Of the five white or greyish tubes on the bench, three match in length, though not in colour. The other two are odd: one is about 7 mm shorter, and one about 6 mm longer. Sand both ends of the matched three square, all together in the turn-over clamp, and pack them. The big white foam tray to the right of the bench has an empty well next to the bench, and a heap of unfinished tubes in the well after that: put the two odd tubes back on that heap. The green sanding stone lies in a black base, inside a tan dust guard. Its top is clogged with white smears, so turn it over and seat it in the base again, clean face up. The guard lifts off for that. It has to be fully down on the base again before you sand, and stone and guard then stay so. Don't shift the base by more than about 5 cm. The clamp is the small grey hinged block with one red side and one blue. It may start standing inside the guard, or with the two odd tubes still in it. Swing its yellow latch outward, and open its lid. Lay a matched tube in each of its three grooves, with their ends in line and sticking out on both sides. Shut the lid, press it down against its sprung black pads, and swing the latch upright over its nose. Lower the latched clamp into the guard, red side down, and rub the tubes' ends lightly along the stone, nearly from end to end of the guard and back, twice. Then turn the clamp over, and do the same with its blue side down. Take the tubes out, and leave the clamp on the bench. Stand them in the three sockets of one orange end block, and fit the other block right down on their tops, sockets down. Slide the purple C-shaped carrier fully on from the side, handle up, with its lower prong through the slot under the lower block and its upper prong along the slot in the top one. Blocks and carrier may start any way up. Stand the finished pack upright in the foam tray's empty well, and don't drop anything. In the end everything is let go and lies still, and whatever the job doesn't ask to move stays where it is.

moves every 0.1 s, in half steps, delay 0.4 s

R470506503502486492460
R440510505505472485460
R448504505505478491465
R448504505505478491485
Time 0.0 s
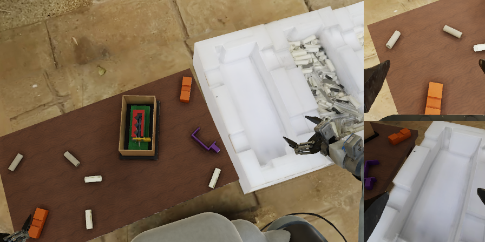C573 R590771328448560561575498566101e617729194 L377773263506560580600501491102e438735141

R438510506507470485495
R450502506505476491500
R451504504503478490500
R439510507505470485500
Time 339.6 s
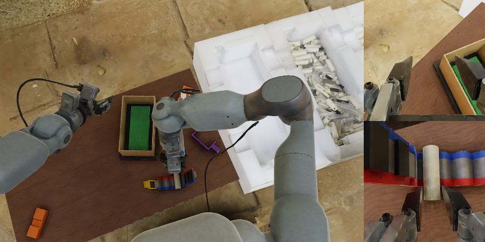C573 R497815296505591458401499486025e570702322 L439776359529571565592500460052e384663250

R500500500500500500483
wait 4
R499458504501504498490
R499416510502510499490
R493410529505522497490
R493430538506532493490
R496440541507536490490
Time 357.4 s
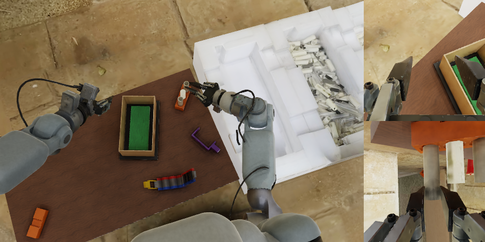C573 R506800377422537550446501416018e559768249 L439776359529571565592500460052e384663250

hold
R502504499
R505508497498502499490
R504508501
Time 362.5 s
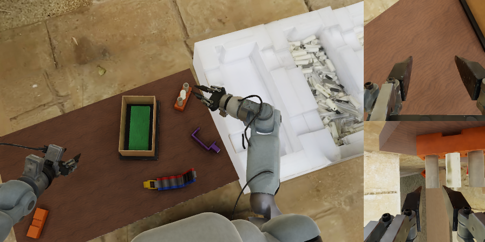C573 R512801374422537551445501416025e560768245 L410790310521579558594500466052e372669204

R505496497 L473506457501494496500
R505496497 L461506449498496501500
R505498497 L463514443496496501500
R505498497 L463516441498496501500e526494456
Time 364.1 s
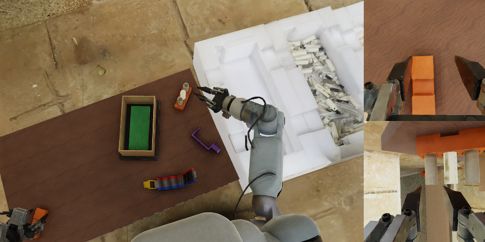C573 R514800372422537551445501416025e561768243 L383804262515585550596500472052e393692150

L485508475
L489506480
L491504483
L493502488498498501500
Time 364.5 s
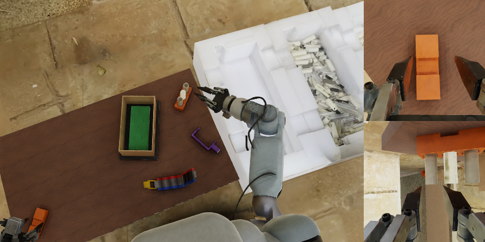C573 R515800372422537551445501416025e561768243 L379806255514586549596500473052e396692147

L493502489
L495502490
L493504489
L493504489e498490501
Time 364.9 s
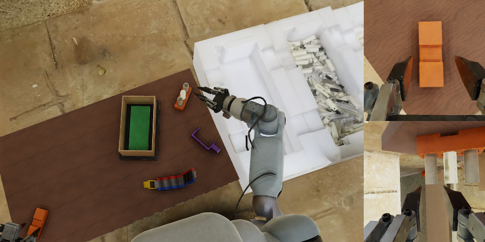C573 R515800372422537551445500416025e561768243 L377807252513586549597500474052e397691146

L496502493
hold
hold
hold
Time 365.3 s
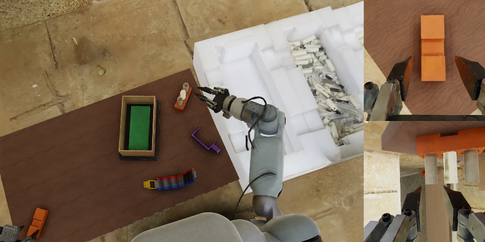C573 R515800372422537551445500416025e561768243 L376807250513586549597500474052e397691145

L503514511
L505528518
L509530517
L504518507
L504514507
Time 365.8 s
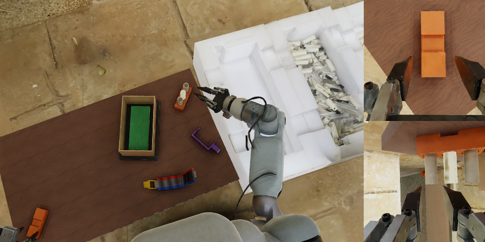C573 R515800372422537551445500416025e561768243 L376808250512587548597500475052e396690146

L502516509
L503514509
L502512507
L502512507
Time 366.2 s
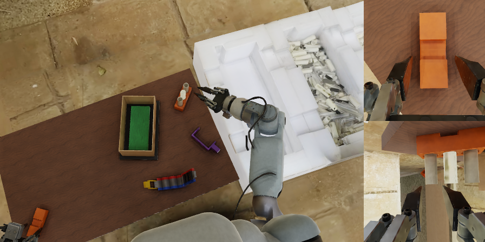C573 R515800372422537551445500416025e561768243 L377813252513587548597500475052e393691150

L502512507
L502510507
L500510506
L501506504e490494512
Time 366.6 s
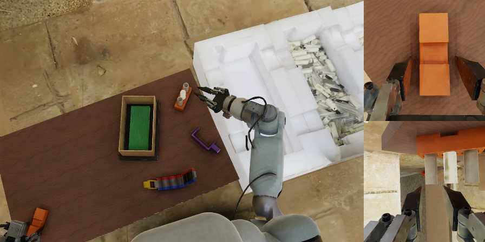C573 R515800372422537551445500416025e561768243 L378815254513587548597500474052e392692152

Le494494507
hold
hold
L501500498500500500460
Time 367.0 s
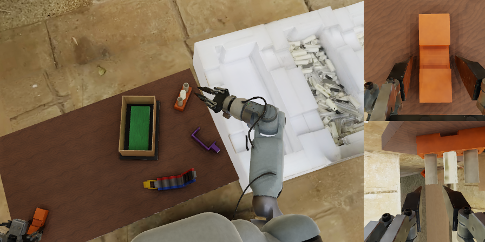C573 R515800372422537551445500416025e561768243 L378817255513587549597500474052e390692154

L501500498500500500460
L500500500500500500460
L500500500500500500468
L500500500500500500468
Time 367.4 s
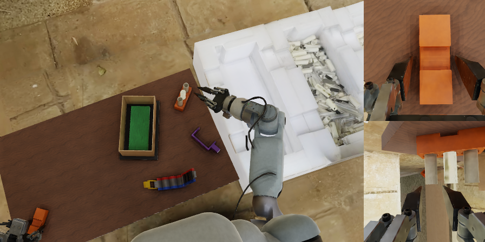C573 R515800372422537551445500416025e561768243 L378817255513587548597500474042e389692154

L500500500500500500468
hold
hold
hold
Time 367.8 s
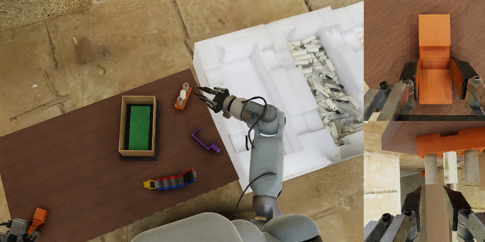C573 R515800372422537551445500416025e561768244 L378817255513587548597500474034e391691153

hold
R507500504 L502470501
R517500507 L502440501
R522500509 L502426507
R520498510 L516430517
R517498511e494500513 L529436528
R517498511e492500514 L539438530e504482493
R517496513 L540440533e501480498
R516498511 L541446531
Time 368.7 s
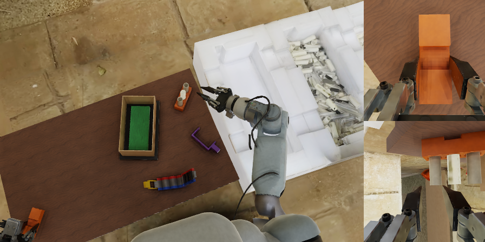C573 R518800372422537551445500416025e562768244 L378807255512587548597500475034e394690149

R518500510 L542446534
R516498509 L547454537
R516498509 L551462545e479484521
R516498511 L555464546502504501490e471478529
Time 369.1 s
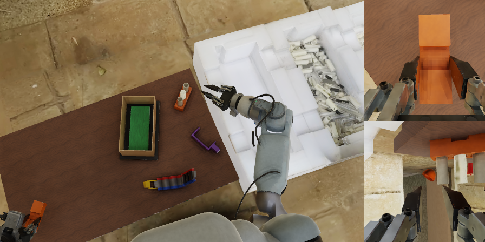C573 R521800374422537551446500416025e562768247 L384795260512587548597500475034e395687147

R516498511 L558478543
R514498508e492498512 L560488543
R516498509e492498512 L561492546
R514496510 L561494546e457484558
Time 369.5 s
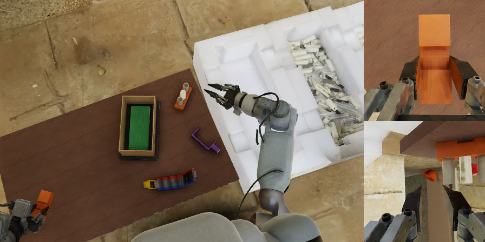C573 R525800375422537551445500416025e564768249 L395785269512587548597500475034e393686150

R512498508 L561498546501504498490e455478568
R514498508 L563502542
R514498510 L558500543
R512498510 L563500542
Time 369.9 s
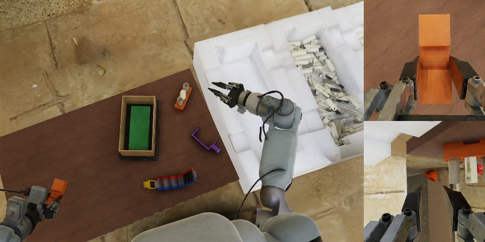C573 R528800377422537551446500416025e565768251 L405784278512587549597500475034e386685158

R512498508 L560498543
R512498508 L560498543
R512498508e493498510 L560498545500504500490
R510498507e492498512 L558500543
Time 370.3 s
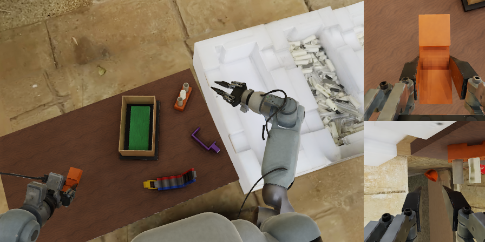C573 R531800378422537551445500416025e566767252 L417784287513587548597500474034e378683173

R508498509 L556500544
R508500507 L558500544
R510498507 L556500544
R510498507 L556500544
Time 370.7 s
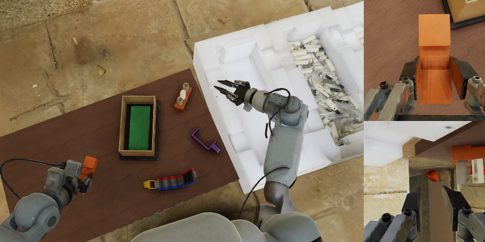C573 R534800379422537551445500416025e566767254 L429784296514587548596500473034e373682191

R508498507 L555500546500502500490
R508498507 L555500546
R510498507 L553500547502502501490e517490597
R508498507 L555500546e523488599
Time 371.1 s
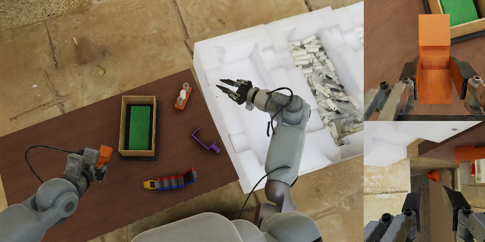C573 R536800380422537551445500416025e567767255 L440784305514587548596499472034e371681211

R508498507e493498510 L551498547
R507496506e491498510 L551500547
R504496507 L554498550502502501490
R503500505 L555500546
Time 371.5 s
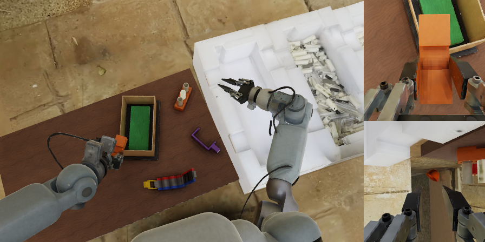C573 R538800380422537551445500416025e568766256 L451784313515587548596499471034e373681228

R505500506 L555500548
R507498506 L555500548
R507498506 L555498548
R505498506 L554498550500502500490e547494566
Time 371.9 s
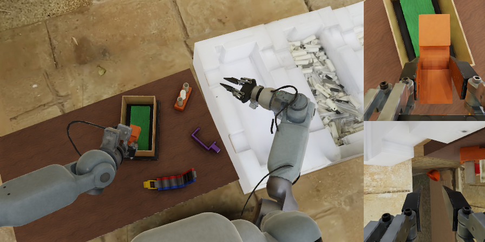C573 R539800381422537551445500416025e568766257 L463784323515586548595500470034e380681247

R505498506 L556500550e551492566
R505498506 L550498550
R505498504 L550498548
R503498503 L553498552
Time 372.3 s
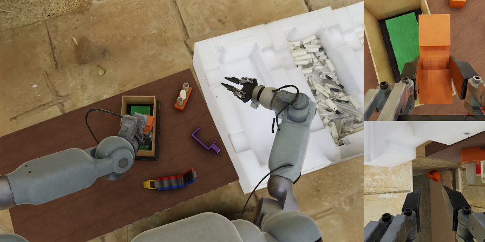C573 R540800381422537551445500416025e568766258 L473784331515587547595500470034e387682259

R503496505 L555500548
R503498505 L552504549
R503496505 L555510548e560500545
R503498503 L553512547e560500543
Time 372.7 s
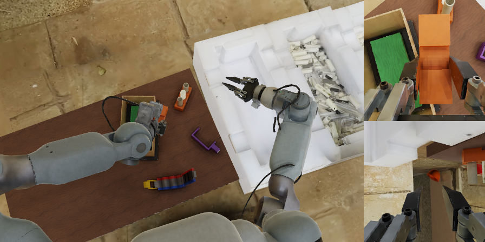C573 R541800382422537551445500416025e569766259 L485784340516587547595500469034e397682270

R503498503 L548518548501502502490
R501498504e490500505 L546524547
R501498504e490500505 L545526539
R497496503 L527516527
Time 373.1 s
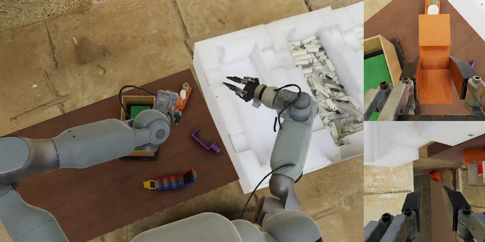C573 R542800382422537551445500416025e569765259 L496785349516587547595500469034e408683280

L522516523
R496500501 L521518521
R498500501 L525520516
L517516513
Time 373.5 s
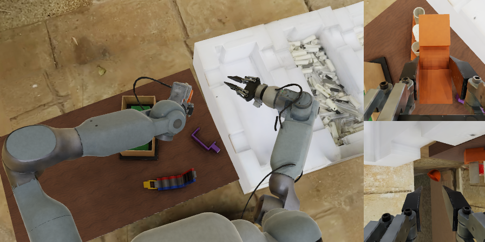C573 R543800383422537551445500416025e568765260 L506790357515587548595501468034e420686286

L513512512
L512510510
L510510507
L509510505
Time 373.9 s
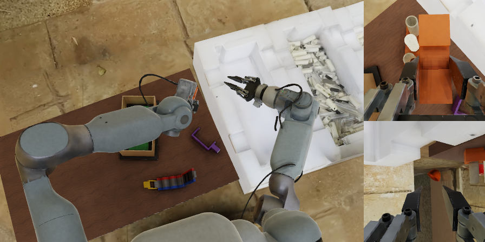C573 R543800382422537551445500416025e568765260 L510793361515586548595501468034e425689288

L507510504
L507508506
L509508505
L505506504
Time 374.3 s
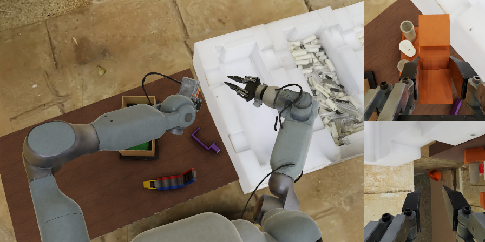C573 R543800383422537551445500416025e568765260 L512794363515586548595501469034e427690289

L502504499
hold
hold
hold
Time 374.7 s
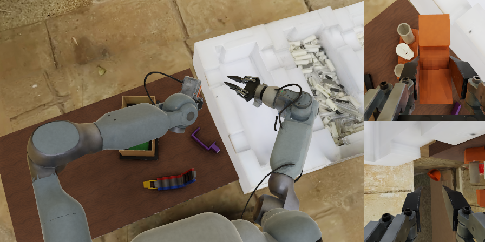C573 R543800383422537551445500416025e568765260 L513795364515586548595501469034e429691290

L498502501500502500490
L494502505
L489502507
L486502511
L487502509500502500490
L489502509
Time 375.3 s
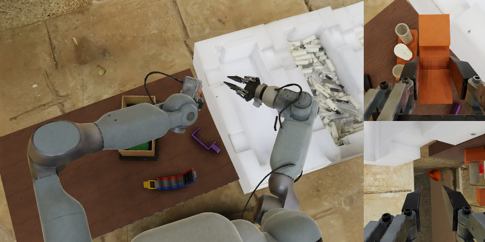C573 R543800383422537551445500416025e568765260 L513796364516586548595500468034e429691290

L486502511
L488500511
L486500511
L488498511500502500490
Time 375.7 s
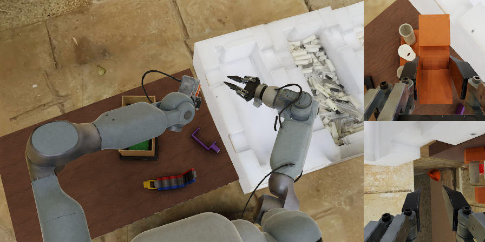C573 R543800383422537551445500416025e568765260 L511797365517587547594500466034e428691289

L488498511e499486502
L486498512e499484502
L488500513
L491500510
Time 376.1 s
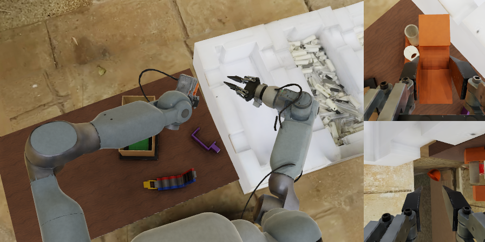C573 R543800383422537551445500416025e568765260 L510797366517587547594500466034e427691289

L491500510500502500490
L491498510
L486498512
L486498512
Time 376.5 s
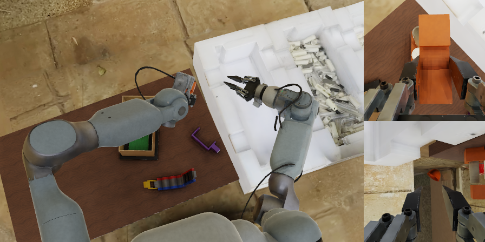C573 R543800383422537551445500416025e568765260 L508797368517587547594500466034e427689289

L486500511500502500490
L486500511
L486498511
L493500508
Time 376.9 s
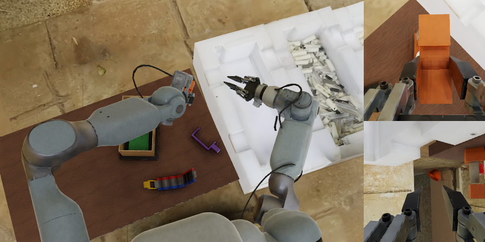C573 R543800383422537551445500416025e568765260 L506798369518587546593500465034e427689289

L496504507
L497506503
L500508500
L502508499
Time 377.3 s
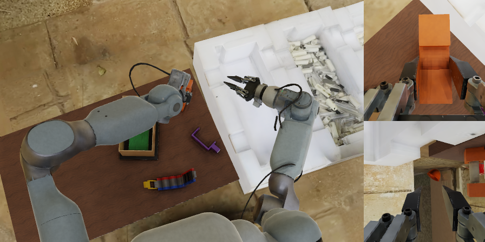C573 R543800383422537551445500416025e568765260 L504798370518587546593500464034e426689289

L502508501
L500512500
L500514500
L502512501e508498502
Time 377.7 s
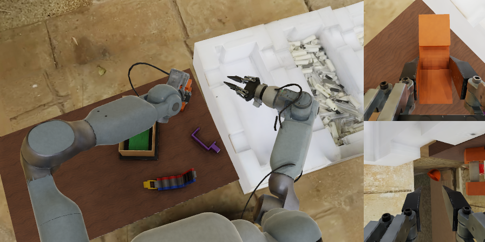C573 R543800383422537551445500416025e568765260 L504799371518587546593500464034e426690289

L502512501e508498502
L500510500
L499510502
L501506502
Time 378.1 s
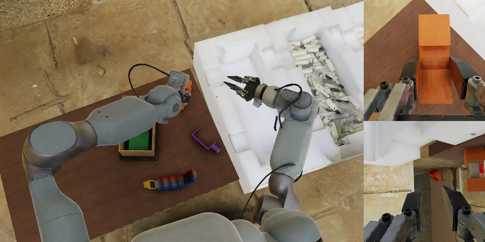C573 R543800383422537551445500416025e568765260 L504802371518587546593500464034e427691289

hold
hold
L500500500
hold
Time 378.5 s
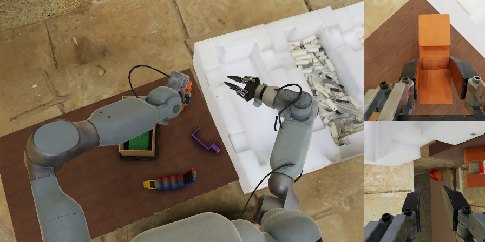C573 R543800383422537551445500416025e568765260 L504803371518587547593500464034e428691289

hold
hold
L500500500500500500520
L500500500500500500520
L500500500500500500517
L500500500500500500505
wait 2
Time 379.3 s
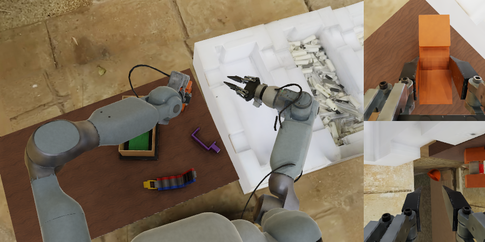C573 R543800383422537551445500416025e568765260 L504803371518587547593500464041e428691289

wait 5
R500502487511496491505 L499496498
R499504475525490480505 L499492496
R498508466530486478500 L497490495
R498508466530486478500 L496488499
R498506466528486477500 L496488499
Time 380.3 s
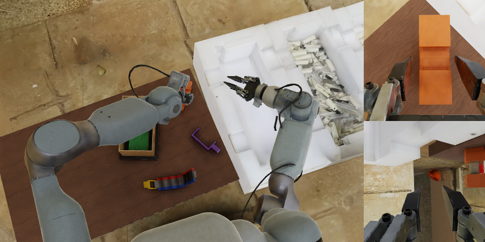C573 R543800382422537551446502416025e568766259 L504803371518587546593500464052e428691289

R498506464528486477500e532502449 L499488498
R498506466530486476500e541500448 L497488497
R501510463528484475500 L497488497
R498506464528484475500 L496488499
